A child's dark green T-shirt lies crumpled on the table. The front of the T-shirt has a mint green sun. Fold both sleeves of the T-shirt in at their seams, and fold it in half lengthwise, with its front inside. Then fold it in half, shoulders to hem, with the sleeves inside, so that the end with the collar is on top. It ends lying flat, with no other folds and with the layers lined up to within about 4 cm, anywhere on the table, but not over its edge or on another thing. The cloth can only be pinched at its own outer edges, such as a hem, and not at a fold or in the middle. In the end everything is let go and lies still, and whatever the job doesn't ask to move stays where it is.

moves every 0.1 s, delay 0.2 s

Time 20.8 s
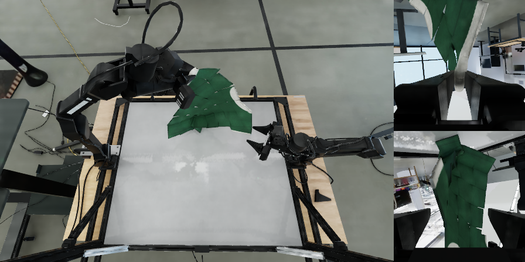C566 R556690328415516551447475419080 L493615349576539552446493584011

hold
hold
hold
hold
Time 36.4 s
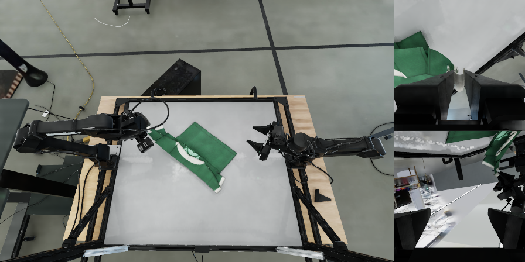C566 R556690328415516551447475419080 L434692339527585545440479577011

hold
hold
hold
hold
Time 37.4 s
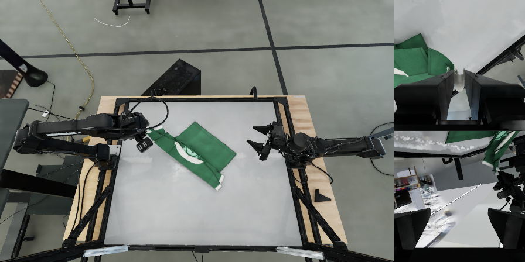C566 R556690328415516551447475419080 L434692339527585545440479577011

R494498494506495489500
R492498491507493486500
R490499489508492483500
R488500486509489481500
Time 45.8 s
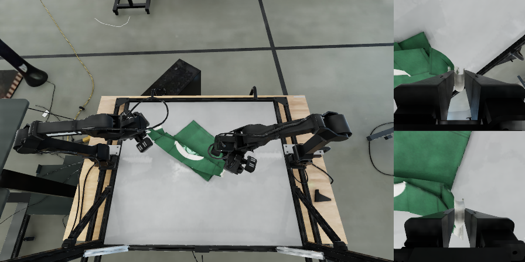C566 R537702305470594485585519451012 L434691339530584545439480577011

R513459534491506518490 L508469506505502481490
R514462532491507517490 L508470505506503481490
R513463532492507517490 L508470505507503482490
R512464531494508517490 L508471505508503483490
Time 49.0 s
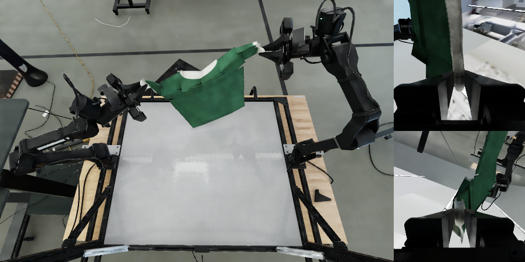C566 R553618372402513516489533406011 L453629355580471552443483580011

hold
hold
hold
hold
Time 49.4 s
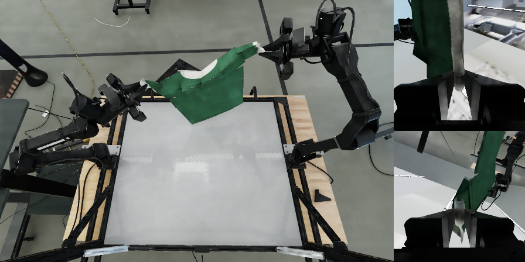C566 R553618372402513516489533406011 L453629355580471552443483580011

hold
hold
hold
hold
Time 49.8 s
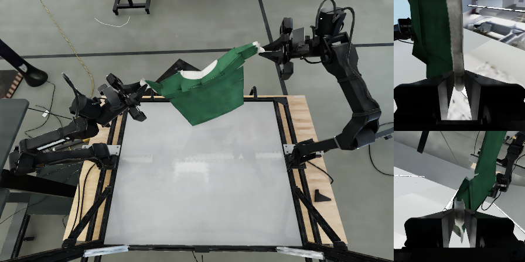C566 R553618372402513516489533406011 L453629355580471552442483580011

hold
hold
hold
hold
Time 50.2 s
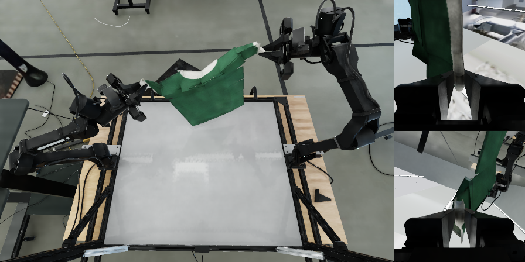C566 R553618372402513516489533406011 L453629355580471552442483580011

hold
hold
hold
hold
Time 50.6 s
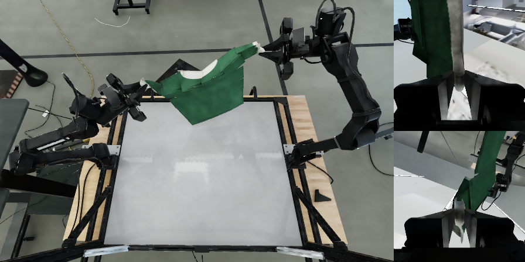C566 R553618372402513516489533406011 L453629355580471552442483580011

hold
hold
hold
hold
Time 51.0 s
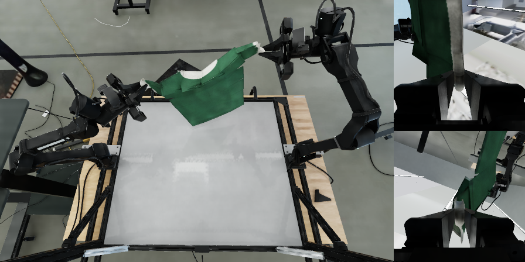C566 R553618372402513516489533406011 L453629355580471552442483580011

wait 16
R500504495500499499490 L500504495501502501490
R499508491500497498490 L501508491502503501490
R499510489500497498490 L501511488501504502490
R500510488500497499490 L500510488502503502490
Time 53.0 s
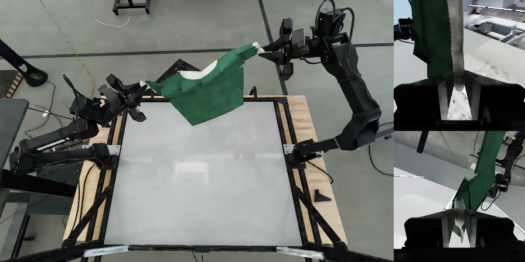C566 R552620371402514515491533406011 L454631353582471550444482581011

R500510488500497499490 L500510489502503501490
R500510488500497499490 L500511489502504501490
R500510488501497498490 L500510489501504502490
R499509489500497498490 L500509489501503502490
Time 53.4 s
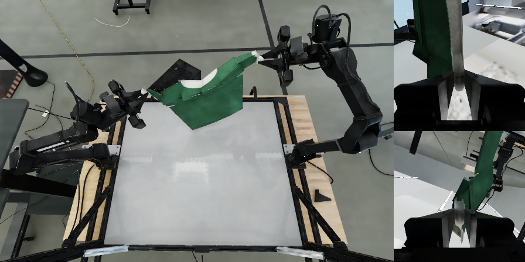C566 R553623367402516511495533406011 L454634349584471546448479583011

R499509489500497499490 L500509488502504502490
R499510489500497499490 L500509489502504501490
R500510488500497499490 L500510489502504501490
R500510488500497499490 L500510488501503501490
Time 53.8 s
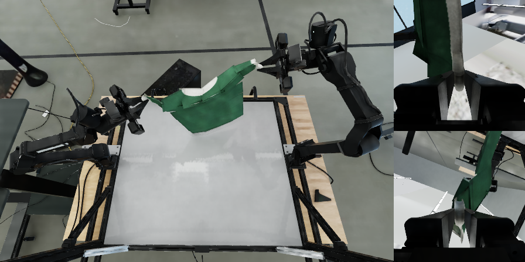C566 R552627363402518507499534406011 L454638345587473541453477585011

R500510488500497499490 L500510489501503502490
R500510488500496498490 L500510489502503502490
R500510488500496498490 L500511489502504502490
R500510489500497499490 L500510489502504501490
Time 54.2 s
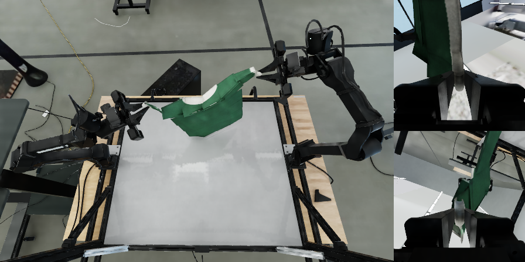C566 R552631358402519503504534406011 L454641340590474536458474587011

R499509489500497499490 L500510489502503501490
R499509489500497499490 L500511489502504502490
R500510489500497498490 L500510489502504503490
R500510489501497498490 L500510489502504503490
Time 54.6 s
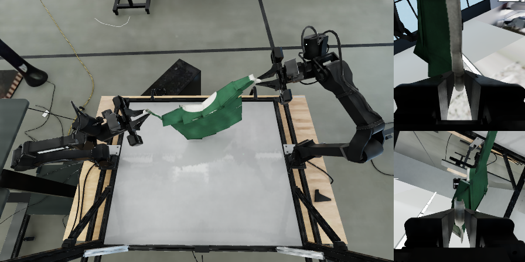C566 R552636353402522498510534406011 L454646336592475530463470588011

R500510488501497499490 L500510488502504502490
R500510489501497499490 L500511489502504502490
R500510489500497499490 L500511489502504502490
R500509489501497499490 L500511489501503502490
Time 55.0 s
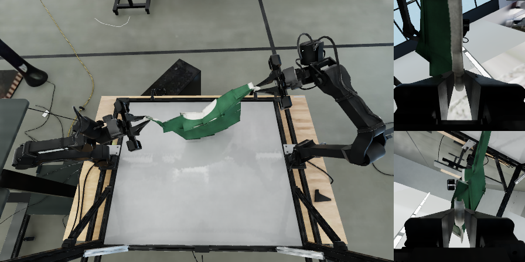C566 R552640349403524494514534407011 L454650331595477523470467589011

R500509489501496498490 L500510489502504502490
R500509489501496498490 L499510489502504502490
R500510489501496499490 L500511489502504503490
R500510489501497499490 L500511488502504503490
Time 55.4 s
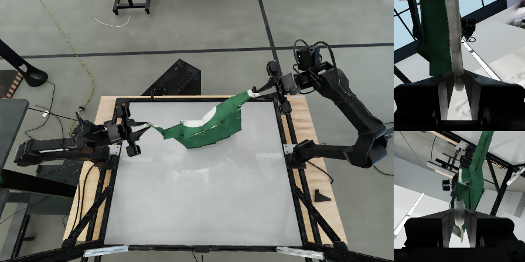C566 R553644344404526489520535409011 L454653327596480517476464590011

R500511489500497498490 L500510489502504502490
R500510489501496498490 L500511488502504502490
R500510489501496498490 L500511489502504502490
R500509490501497499490 L500510490502503502490
